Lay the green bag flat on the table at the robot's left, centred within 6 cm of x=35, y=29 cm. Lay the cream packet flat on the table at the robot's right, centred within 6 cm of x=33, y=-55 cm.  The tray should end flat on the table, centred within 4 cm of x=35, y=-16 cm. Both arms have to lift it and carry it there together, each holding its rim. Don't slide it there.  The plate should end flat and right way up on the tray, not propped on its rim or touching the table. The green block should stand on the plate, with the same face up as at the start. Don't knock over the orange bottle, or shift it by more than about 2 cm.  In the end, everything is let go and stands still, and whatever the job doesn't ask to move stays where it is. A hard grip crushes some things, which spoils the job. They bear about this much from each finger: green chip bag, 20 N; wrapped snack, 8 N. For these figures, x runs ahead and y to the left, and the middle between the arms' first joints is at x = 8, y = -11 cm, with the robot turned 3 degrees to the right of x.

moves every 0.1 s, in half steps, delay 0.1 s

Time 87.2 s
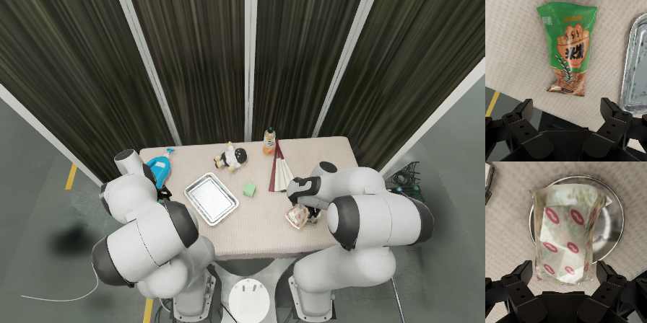C557 R569792368486598485572500431080e577640305 L409769361515596478582500557085e450639291

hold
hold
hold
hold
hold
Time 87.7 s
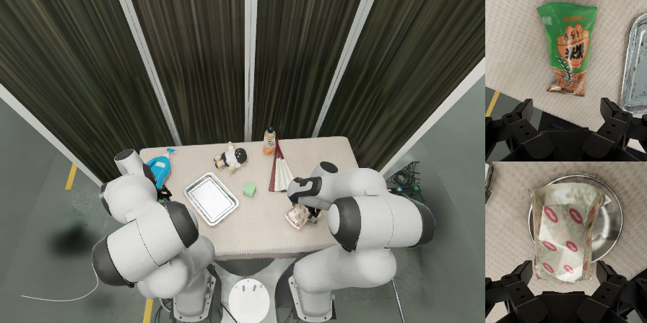C557 R569792368485598485572500431080e577640304 L409769361515596478582500557085e450639291

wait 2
R504506507510498489505
R509512515519498481505
R511518521526498474500
R508524521529498475500
R504530514522500482500
R501534509514502492500
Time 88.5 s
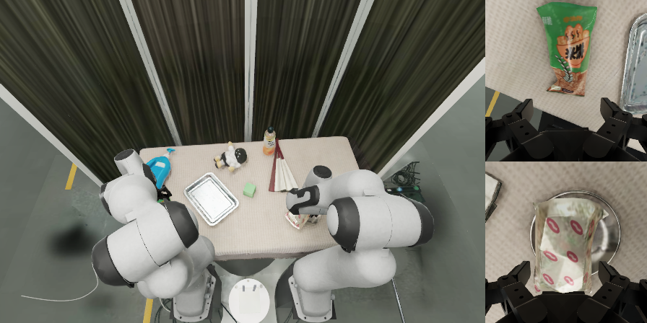C557 R571794370498600497573499432085e576640305 L409769361515596478582500557085e450639291

R501536506507502496500
R504532510
R502532511
R499530510
R499528510
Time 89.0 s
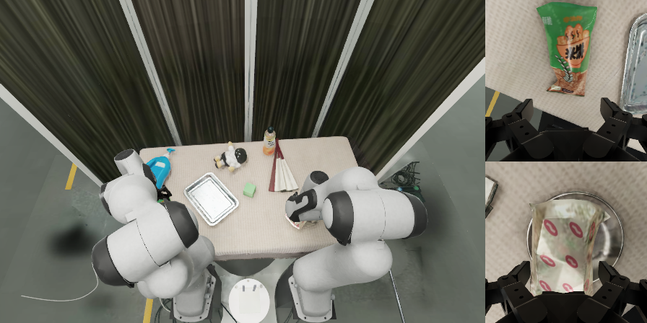C557 R571797370500600499573499432085e574641309 L409769361515596478582500557085e450639291

R497528511
R497528511
R496524512
R497520514
R497516514
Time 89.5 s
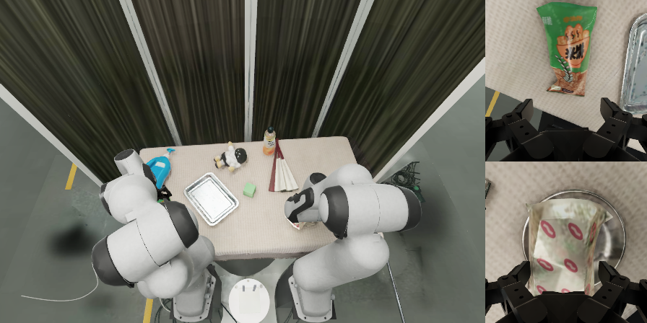C557 R571800369500600499572499431085e573641312 L409769361515596478582500557085e450639291

R495514515
R495512515
R495512515
R496512512
R498510508
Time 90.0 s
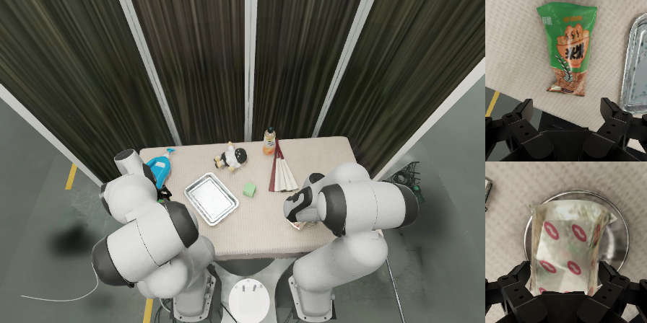C557 R571801370500600500573500432085e572642314 L409769361515596478582500557085e450639291

R500506504
hold
hold
hold
hold
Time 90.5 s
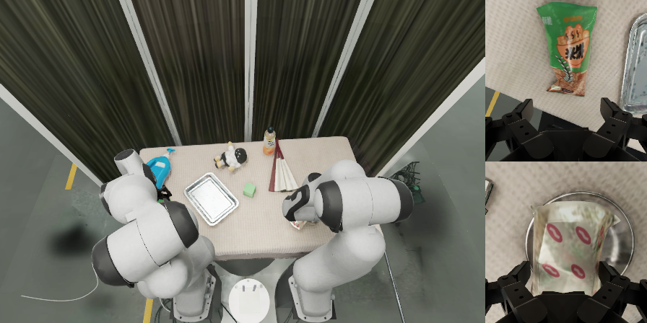C557 R571802371500600500573500432085e571642317 L409769361515596478582500557085e450639291

hold
R502498496
R504498495
R504498495
R504498495
R504498495
R504498495
R504498495
R504498495
R504498495
R504498495
R502498496
R502498496
hold
R499496503
R498496504
R498496504
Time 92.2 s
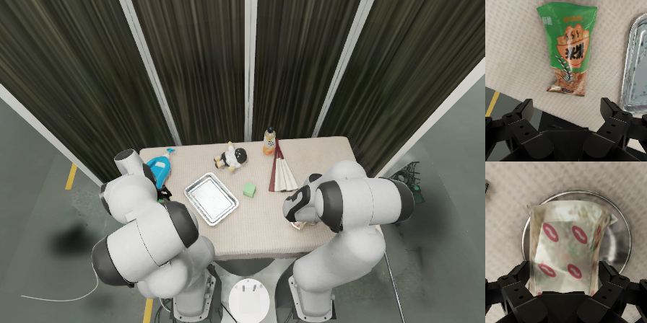C557 R572802370500600500573500431085e572642317 L409769361515596478582500557085e450639291

hold
hold
hold
hold
hold
R499502498
R499504498
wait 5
R498504501
R498504501
R498504501
R498504501
R498504501
hold
hold
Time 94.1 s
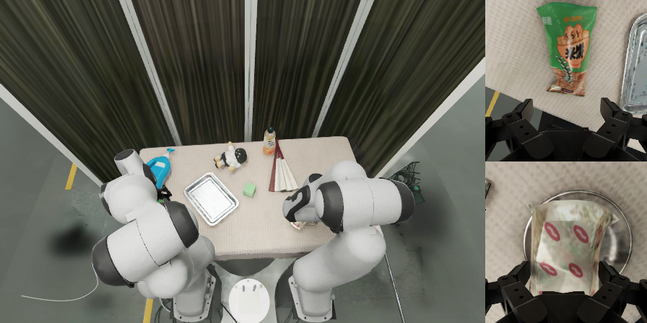C557 R571802370500600500573500432085e572642316 L409769361515596478582500557085e450639291

hold
R500500504
R500500504
R500500504
hold
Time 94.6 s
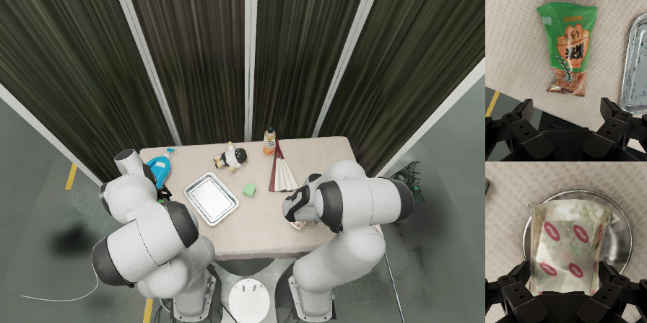C557 R571802370500600499573500431085e571642317 L409769361515596478582500557085e450639291

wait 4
R501498502
R504498502
R504498502
R504498502
R504498502
R504498502
hold
hold
hold
R503500498
R503500498
hold
hold
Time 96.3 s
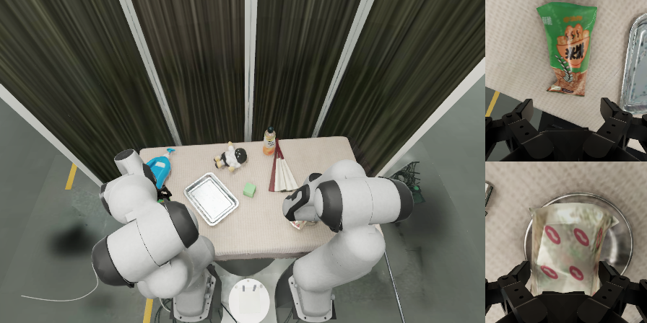C557 R572802371500600500573500432085e571643317 L409769361515596478582500557085e450639291

hold
hold
hold
R499500498500500500495
R499500498500500500495
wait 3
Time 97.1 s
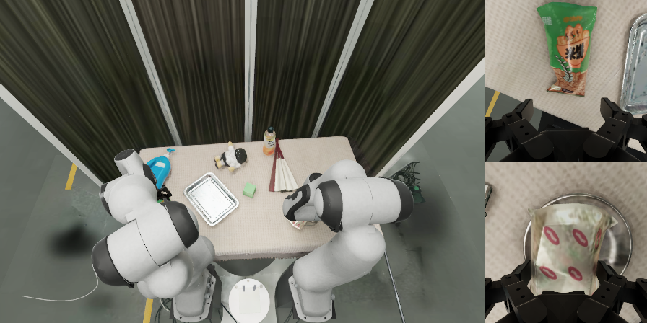C557 R572802371500600500573500432080e572642316 L409769361515596478582500557085e450639291

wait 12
R501492497
R501484497
R499476498
R499468498
R498470501
R500474504
R500480504
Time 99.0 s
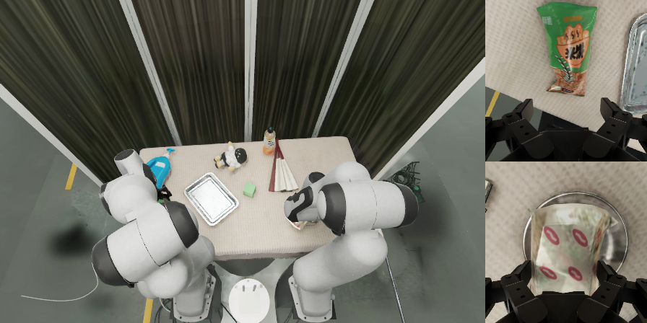C557 R572800370501600499574499433080e573642314 L409769361515596478582500557085e450639291

R501484506
R501486506
R501486506
R501488506
R502490503
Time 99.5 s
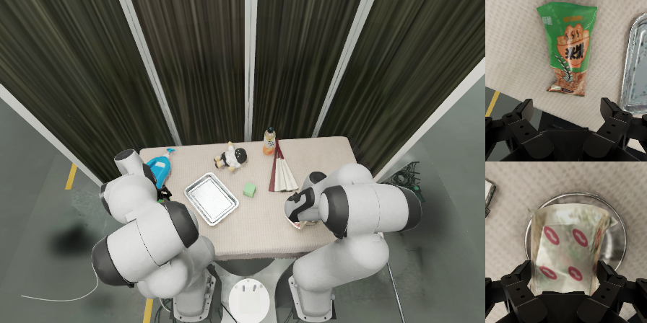C557 R572798371500600500573500432080e573641312 L409769361515596478582500557085e450639291

R501494502
hold
hold
hold
hold
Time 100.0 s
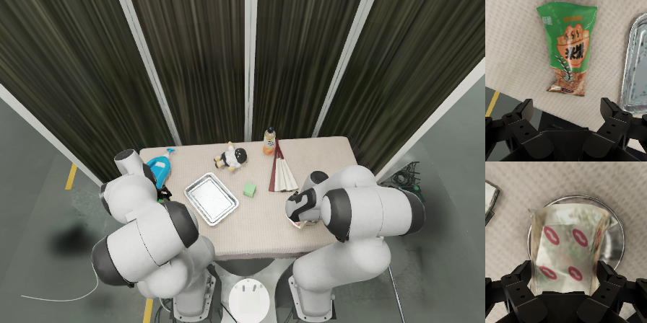C557 R572797371500600500573500431080e574641310 L409769361515596478582500557085e450639291

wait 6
R506490501500496500500
R512476500500494500500
R533474501500492500500
R552472501500492500500
R574478502501492502500
R590484501501490502500
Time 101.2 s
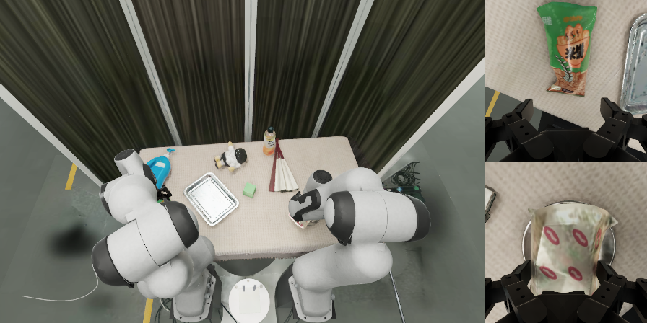C557 R577795371501600499575499434080e576640307 L409769361515596478582500557085e450639291

R575488500501490502500
R578492501501488502500
R581492502500488500500
R568494503500488500500
R578494504500488500500
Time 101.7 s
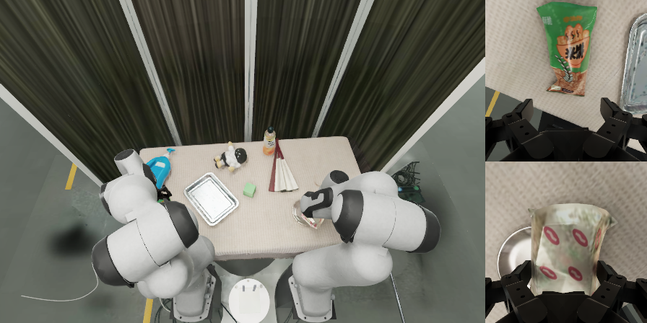C557 R592794370500600500577500437080e580640304 L409769361515596478582500557085e450639291

R585496504500488500500
R575498503500490500500
R584500502500490500500
R585504501499488498500
R573504504497490499500
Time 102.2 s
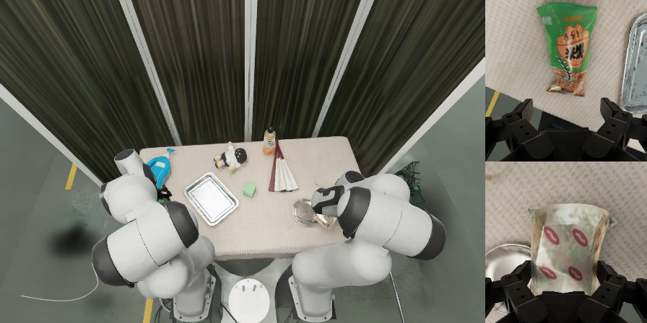C557 R605793369500600501581501441080e582640304 L409769361515596478582500557085e450639291

R570506504497492499500
R564508505498492501500
R555508506498492501500
R545518505498494501500
R534524505
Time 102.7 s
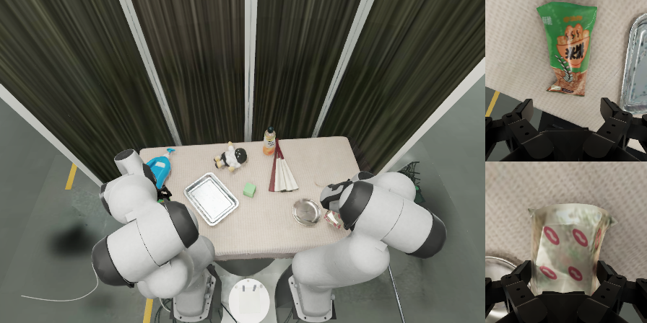C557 R616793369500600501583501444080e584641307 L409769361515596478582500557085e450639291

R525526506
R519528507
R515528512
R511528514
R508524516
